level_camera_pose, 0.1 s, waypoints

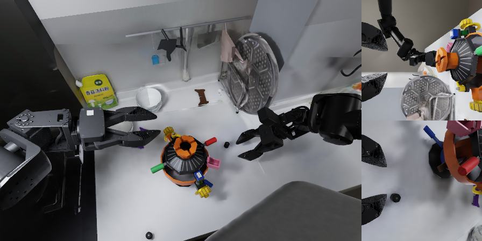R 227 711 347, -60 80 1, 4 2 100, 52. L -64 411 268, 93 26 25, -26 0 97, 40. Camera 766, 0 83 56, 100 0 0
R557678337440580501504502600052 L484603317593526525474500597040

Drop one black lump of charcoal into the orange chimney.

R556674347451587501502500600052 L484603317593526525474500596040
